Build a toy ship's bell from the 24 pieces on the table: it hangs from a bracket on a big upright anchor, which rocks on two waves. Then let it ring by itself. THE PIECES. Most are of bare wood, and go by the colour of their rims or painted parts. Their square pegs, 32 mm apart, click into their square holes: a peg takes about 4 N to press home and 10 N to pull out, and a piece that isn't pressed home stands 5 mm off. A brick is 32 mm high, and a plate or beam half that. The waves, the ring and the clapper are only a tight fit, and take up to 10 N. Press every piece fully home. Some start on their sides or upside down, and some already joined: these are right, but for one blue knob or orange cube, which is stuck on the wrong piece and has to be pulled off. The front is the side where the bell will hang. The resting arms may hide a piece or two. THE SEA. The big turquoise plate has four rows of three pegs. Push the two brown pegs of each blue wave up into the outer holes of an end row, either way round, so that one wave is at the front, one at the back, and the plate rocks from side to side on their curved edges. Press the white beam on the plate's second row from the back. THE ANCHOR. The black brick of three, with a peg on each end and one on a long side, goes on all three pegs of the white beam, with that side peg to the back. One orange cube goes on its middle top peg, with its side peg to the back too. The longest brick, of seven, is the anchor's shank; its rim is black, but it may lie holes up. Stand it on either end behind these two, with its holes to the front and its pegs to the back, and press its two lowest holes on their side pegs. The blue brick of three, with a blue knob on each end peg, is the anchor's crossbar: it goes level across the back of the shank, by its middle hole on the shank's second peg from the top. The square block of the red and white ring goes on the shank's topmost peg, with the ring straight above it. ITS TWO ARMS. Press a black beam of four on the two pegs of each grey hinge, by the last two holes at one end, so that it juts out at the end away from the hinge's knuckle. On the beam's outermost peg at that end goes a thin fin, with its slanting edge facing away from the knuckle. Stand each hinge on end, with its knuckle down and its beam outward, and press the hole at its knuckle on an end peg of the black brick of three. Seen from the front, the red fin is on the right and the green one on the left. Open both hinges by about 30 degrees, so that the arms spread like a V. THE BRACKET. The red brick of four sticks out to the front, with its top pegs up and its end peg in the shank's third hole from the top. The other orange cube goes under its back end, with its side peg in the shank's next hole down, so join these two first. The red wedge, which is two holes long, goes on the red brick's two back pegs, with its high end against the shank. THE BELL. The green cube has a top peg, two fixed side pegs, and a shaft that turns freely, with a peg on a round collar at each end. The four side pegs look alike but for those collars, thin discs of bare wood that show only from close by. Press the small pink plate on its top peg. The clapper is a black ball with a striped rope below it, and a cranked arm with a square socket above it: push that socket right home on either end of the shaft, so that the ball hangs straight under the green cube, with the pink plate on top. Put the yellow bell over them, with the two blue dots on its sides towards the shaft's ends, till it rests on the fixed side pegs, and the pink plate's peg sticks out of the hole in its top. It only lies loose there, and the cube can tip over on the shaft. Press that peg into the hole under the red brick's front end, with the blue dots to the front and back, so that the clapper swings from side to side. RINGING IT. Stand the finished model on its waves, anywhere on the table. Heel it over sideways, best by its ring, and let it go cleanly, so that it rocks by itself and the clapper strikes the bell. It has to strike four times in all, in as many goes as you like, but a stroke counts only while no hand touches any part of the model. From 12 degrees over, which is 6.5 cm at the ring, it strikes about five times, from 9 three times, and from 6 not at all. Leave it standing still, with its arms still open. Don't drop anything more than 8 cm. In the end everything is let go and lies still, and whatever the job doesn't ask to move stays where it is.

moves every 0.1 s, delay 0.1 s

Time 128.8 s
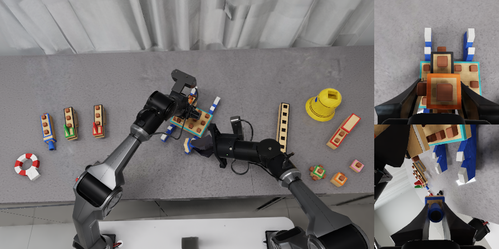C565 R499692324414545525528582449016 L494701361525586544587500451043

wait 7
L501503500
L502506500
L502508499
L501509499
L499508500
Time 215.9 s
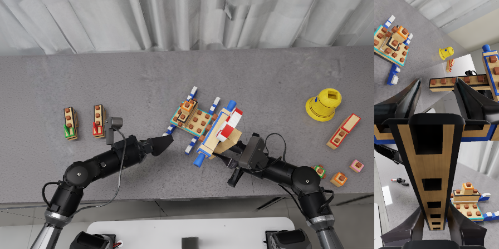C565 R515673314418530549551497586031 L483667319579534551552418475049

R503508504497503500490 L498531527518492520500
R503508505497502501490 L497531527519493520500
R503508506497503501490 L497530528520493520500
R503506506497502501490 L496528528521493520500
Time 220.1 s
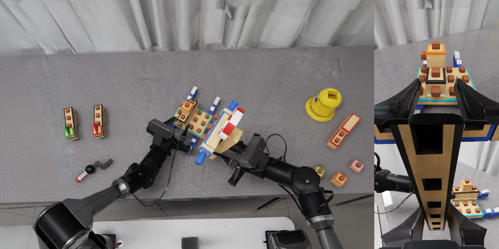C565 R516675315419531550552499585031 L492703349547527584587500451049

L502500507
L502500506
L502500507
L502500507
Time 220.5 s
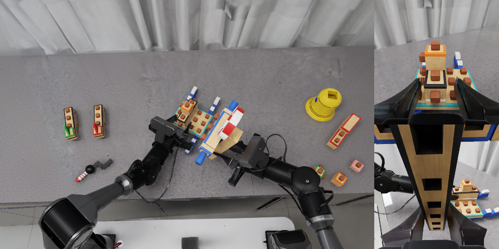C565 R516675315419531550552499585031 L493704352547527584587500451049

L501499506
L501498504
L500497503
L499497502
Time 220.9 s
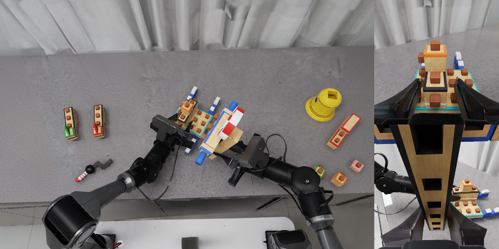C565 R516675315419531550552499585031 L494704353547527584587500451049

L499497501
L499497501
L499496501501500499460
L499497501501500499460
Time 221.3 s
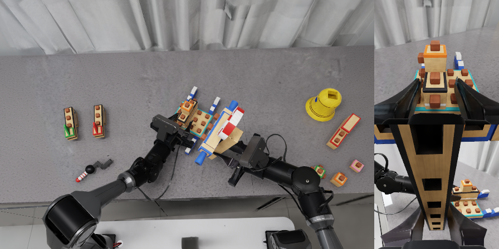C565 R516675315419531550552499585031 L494704353547527584587500451042

L499497500501500499466
L500497500501500499470
L500498499501500499470
L500498499501500499470
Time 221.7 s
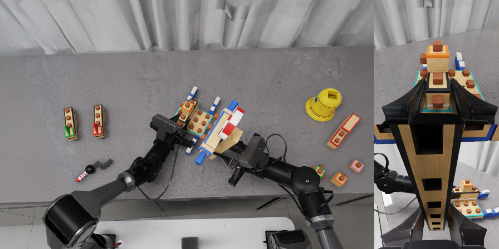C565 R516675315419531550552499585031 L494704354547527584587500451031

L499498500
L499498500
L499498500
hold
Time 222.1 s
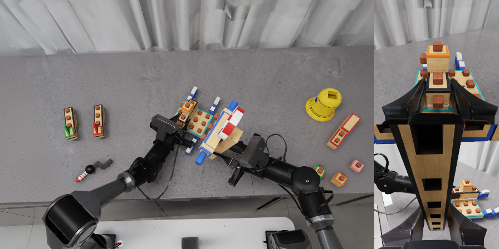C565 R516675315419531550552499585031 L493704354547527584587500451031

hold
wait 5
R499495514498503500490
R498491529496506500490
R497486540495508500490
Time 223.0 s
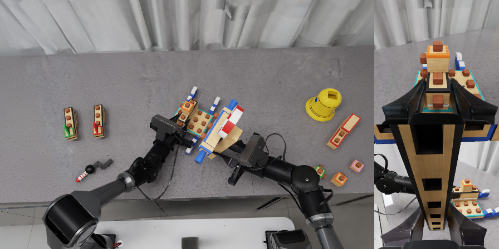C565 R516675317419532550553501585031 L493704354547526584587500451031

R500488532497508500490
R498489531498507500490
R496487534499507500490
R495484540499508500490
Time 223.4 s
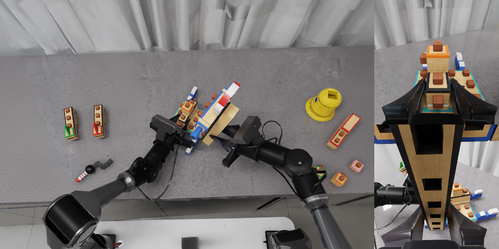C565 R514673328422534553558507581031 L493704354547526584587500451031

R498485530501508500490
R495483528502506500490
R489479530504504500490
R486475534505504500490
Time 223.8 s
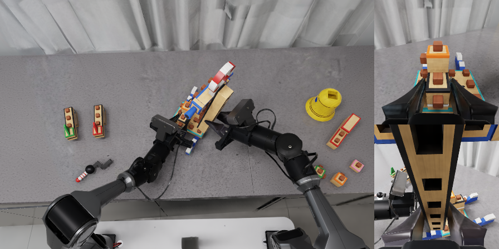C565 R511672339425536555562512577031 L493704354547526584587500451031

R483474535506504500490
R480472534507503500490
R479470532508502500490
R483471534509503499490
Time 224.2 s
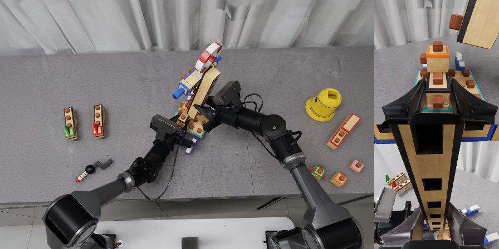C565 R502670350425536555563514577031 L493704354547526584587500451031

R488472537511505498490
R492472538512506498490
R495473539513507498490
R498472540514508498490
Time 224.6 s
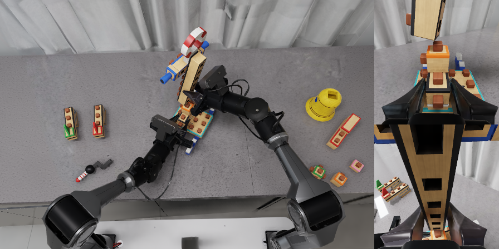C565 R495671363426537556563512577031 L493704354547526584587500451031

R500471540514508499490
R495476533513505497490
R489482526512502496490
R492477513512501496490
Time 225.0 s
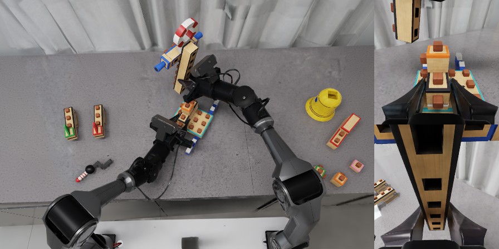C565 R490677377428538558565509575031 L493704354547526584587500451031

R490478499510498495490
R488480490509495495490
R483481484508493494490
R482485481507492494490
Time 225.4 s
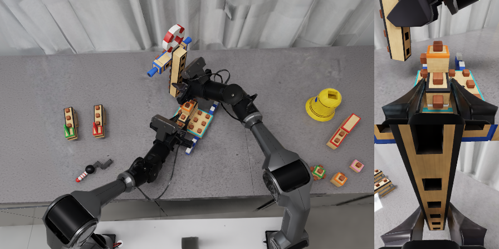C565 R485687378427544552561508579031 L493704354547526584587500451031

R484484481508492494490
R488480483508493495490
R493474488510495496490
R500469489511496497490
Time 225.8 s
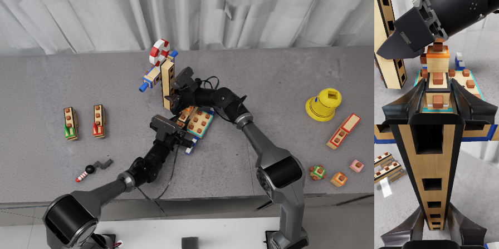C565 R478696372425551542553509584031 L493704354547526584587500451031

R503471487510497497490
R505473486509497497490
R504473487509498498490
R506471487509499499490
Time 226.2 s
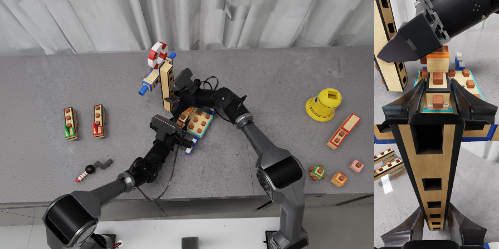C565 R478697371425552540551507586031 L493704353547526584587500451031

R508471487509499499490
R510472486508499499490
R511472485508498499490 L499500502
R512472485508499498490 L498500503
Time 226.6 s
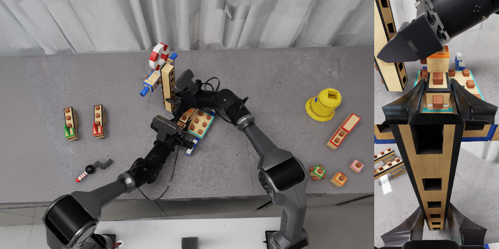C565 R480696370425551541551507586031 L494704353548526584587500450031

R510473486508498498490 L496500504
R508473488508498498490 L495500505
R507473488508498498490 L495500505
R507473488508498498490 L495500505
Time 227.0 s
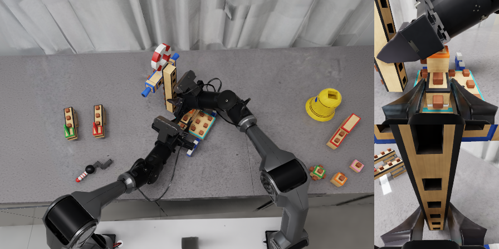C565 R481696369425551541551506586031 L495704352549526583586501449031

R507473488507498498490 L495500505
R507474488507498498490 L494500505
R507474488507498498490 L494500505
R507474488507498498490 L494500505
R507473488507498498490 L494500505
R507474489507498498490 L494500505
R507474489507498498490 L494500505
R507474488507498498490 L494500505
R507474488507498498490 L494500505
R507474488507498498490 L495500505
R500473492508498498490 L495500505
R494472496508498498490 L495500505
R493467501509500499490 L495500505
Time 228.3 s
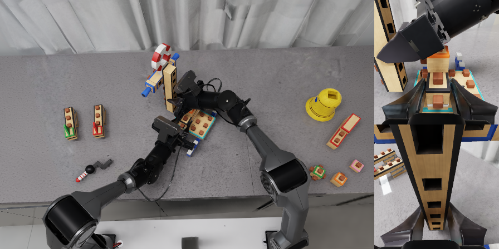C565 R481696369425551541551506586031 L495704352549526583586501449031

R494461506509502500490 L496500504
R508445511512507504490 L499499502
R520429516515512507490 L502499499
R522431513516511507490 L504500498
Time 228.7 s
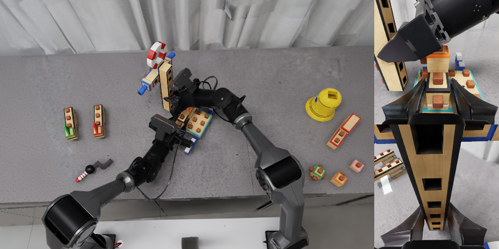C565 R478696371425552541551507585031 L493704354546527584588500452031

R533416518519515509490 L505500498
R529420513518513508490 L505500497
R522429506516510506490 L505499497
R528423506517512507490 L503500498
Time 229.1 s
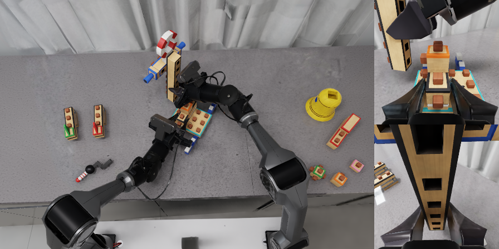C565 R483689377427546550559506580031 L492704354546527585588500452031

R524430503516510506490 L503500498
R521434502515509505490 L502500499
R516440500514507504490 L502500498
R512445497513505502490 L502500499
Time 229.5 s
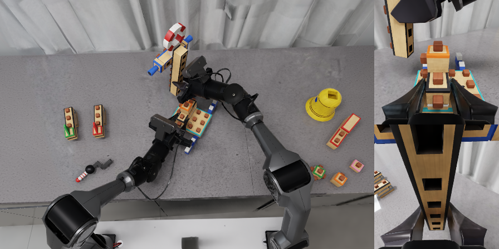C565 R486684379428542555563507577031 L492704354546526585588500452031

R512446497513505502490 L502500499
R512446497513505502490
R510451497513504502490
R508460497510503501490
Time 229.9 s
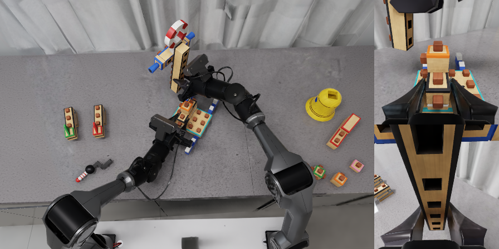C565 R488679379429539559565504576031 L493704354546526585588500452031

R505474497507502501490
R502488498504501500490
hold
R499504501
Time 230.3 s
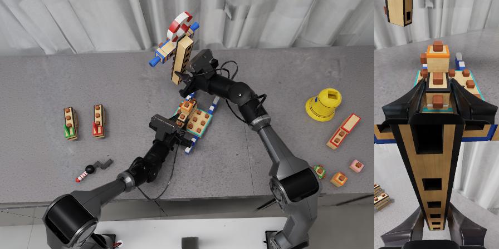C565 R489670379430532563566499575031 L493704354546526585588500452031

R499505500
R499505500
R499505500
R499503500
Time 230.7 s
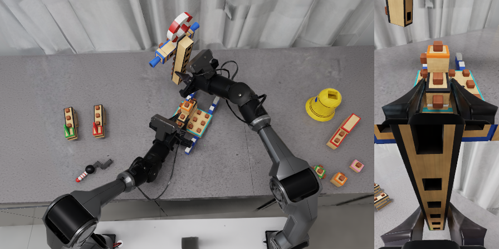C565 R489670379430533563566498575031 L493704354547526585588500452031

R499502500
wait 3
R492510491496495496490
R485520481494490493490
R479528473491485490490
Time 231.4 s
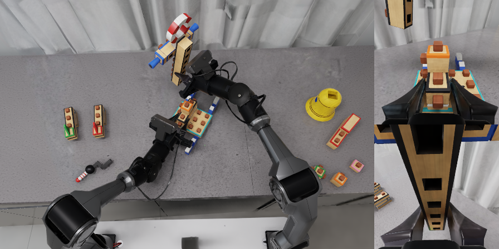C565 R488671378429535562565499576031 L493704354547526585588500452031

R478529470491484489490
R485521478493488492490
R490518483495491493490
R493515486496493495490
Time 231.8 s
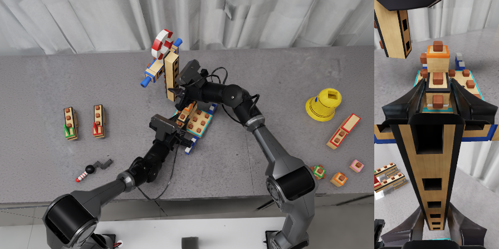C565 R483680369425547547553499585031 L493704354547526585588500452031

R495511490497495496490
R497512492497497498490
R500514494498498499490
R501512496
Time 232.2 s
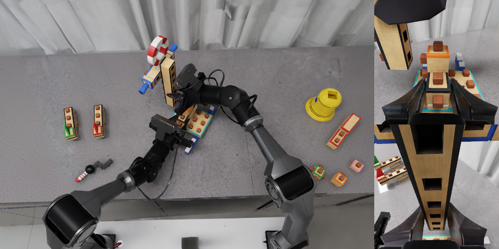C565 R482683366425550543549499587031 L493704354547526585588500452031

R502510497
R502505499
R502505499
R503504498
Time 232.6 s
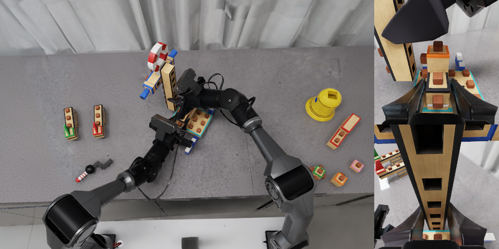C565 R482688365425552541548499588031 L493704354547526585588500452031

R504504498
R504504498
R503501498
R503498498
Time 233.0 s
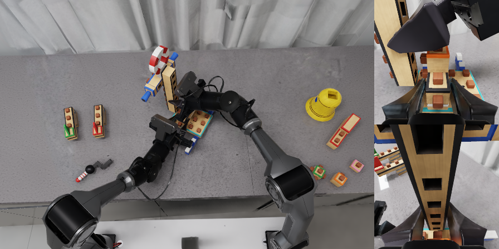C565 R482691365425552541548499588031 L493704354547526585588500452031

R502496498
R502495497
R502495497
R502495497
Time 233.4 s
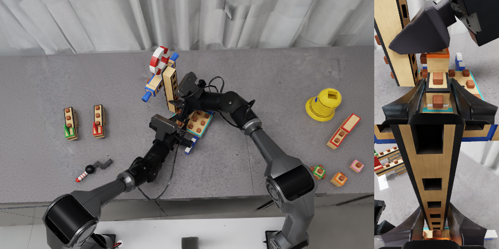C565 R483691365425551542548499588031 L493704354547526585588500452031

R501497498
R500499498
R499501497
R499501497
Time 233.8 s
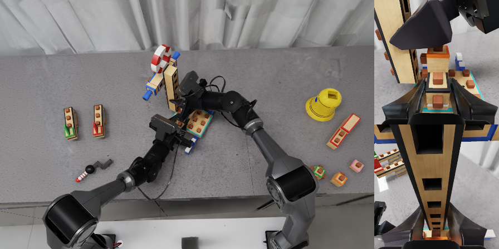C565 R483690365425551542549499587031 L493704354547526585588500452031

hold
hold
hold
hold
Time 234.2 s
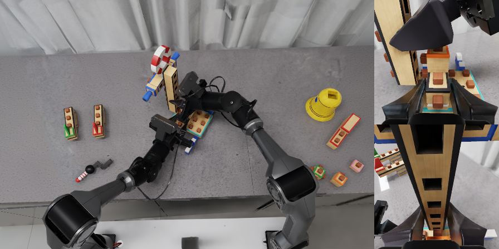C565 R483690365424551541548500588031 L493704354547526585588500452031

R502502500499500499490
R503505499
R503504499
R504504500
R503502500
R503500500
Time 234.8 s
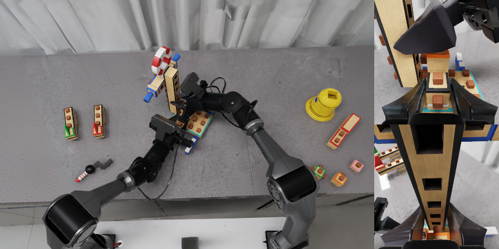C565 R484691364425552541548500588031 L493704354547526585588500452031

hold
hold
hold
hold
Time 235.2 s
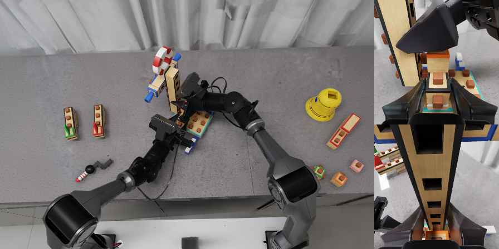C565 R485691364425552541548500588031 L493704354547526585588500452031

hold
R501501499
R502501499
R503501498
R504500498
R503500498
R502500499
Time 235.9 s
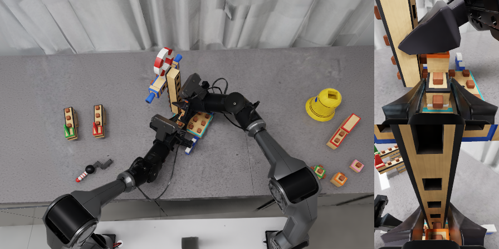C565 R485691364425552541548500588031 L493704354547526584587500451031

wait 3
R501500501
R501500502
R501499503
R501498504
R502499504
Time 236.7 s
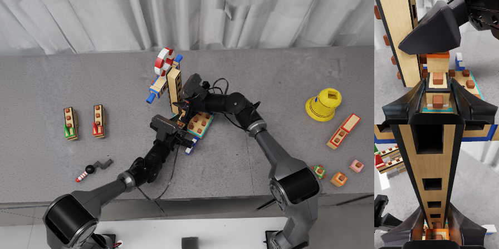C565 R486691364425552541548500588031 L494704353547526584587500451031

R502501504
R501502503
R501501503
R501501502
R500501501
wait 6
R500502501
R500502502
R500503502
R500503503
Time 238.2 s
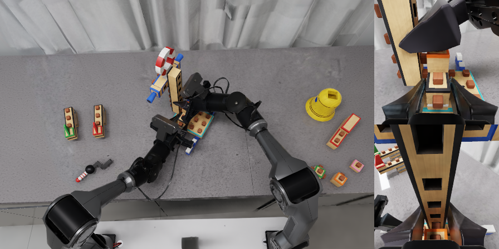C565 R486691364425552541548500588031 L494704354547526584587500451031

R500503501
R499503500
R500503500 L501499498
R501503501 L501500498
R501502501
R501501500
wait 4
R504503499500500499490 L493499504499497499490
R507505497500499498490 L487499509499495497490
R512508496499499496490 L479498513499492496490
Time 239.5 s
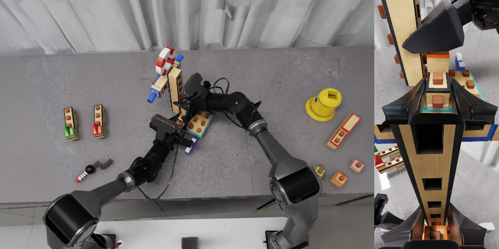C565 R487691364425552541548500588031 L493704354547526584588500452031

R516512496499499495490 L470497518499488494490
R517513496498499495490 L467497520499487494490
R518514496498499494490 L464496522499486493490
R517514497498499494490 L464496521499487493490
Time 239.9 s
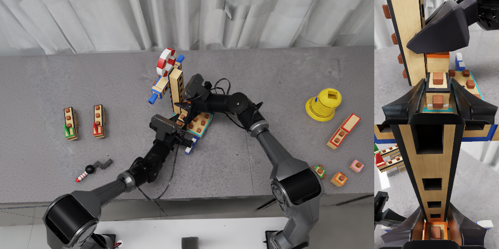C565 R487691363425552541547500588031 L493704354546526585588499452031

R516514498498499495490 L465497521499487494490
R516513498498500495490 L465497521499487494490
R516514498498500495490 L465497521499487494490
R512510499499500496490 L474497516499491495490
R509508499499500497490 L480498513500493497490
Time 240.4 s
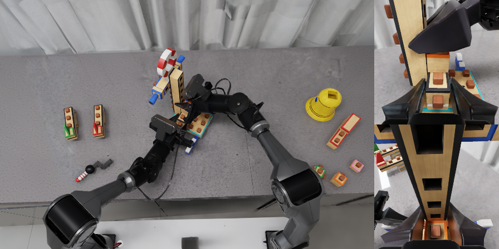C565 R488691363425552540547500588031 L493704354546526585588499453031

R507507499499500498490 L485499510500495497490
R508507499 L484498510500495497490
R506505499 L488499508500496498490
R505504499499500499490 L491499506500497499490
R504503499 L494499505500498499490
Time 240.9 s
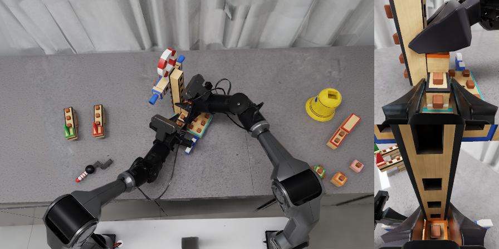C565 R488691363425552541547500588031 L493704354546526585588499452031

R503503499 L496499503500499500490
R502502499499500500490 L498500502500500500490
R501501499 L500500500500501500490
R500500499 L502500499500502501490
L502500499
L502500499
L502500499
L502500499
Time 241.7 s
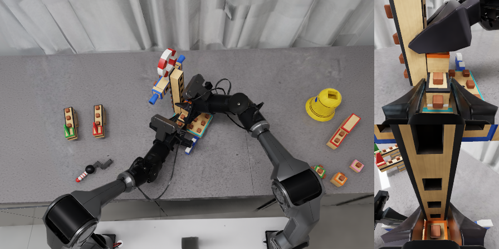C565 R488691363425552541547500588031 L493704354546526585588499452031

L502500499
L502500499
hold
hold
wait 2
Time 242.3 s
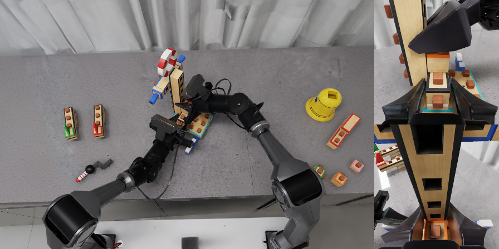C565 R488691363425552541548500588031 L493704354547526584588499452031

L501500500501500500540
L500500500501500500540
L500501500500500500532
L499507500498500501513
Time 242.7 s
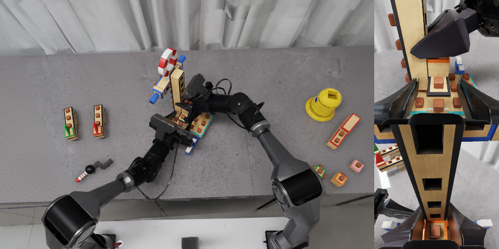C565 R488691363425552541548501588031 L493702354547524585587500451063

L499509500
L500509499
L500508499
L500508499
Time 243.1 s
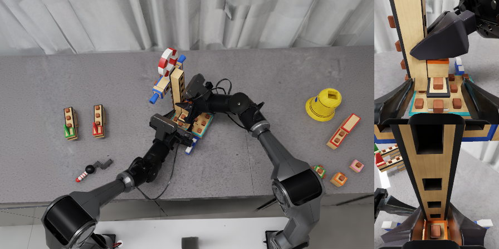C565 R488691363425552541548501588031 L493702354548524585587500451069

L493504489
L486500477
L480497469498499501500
L479493466
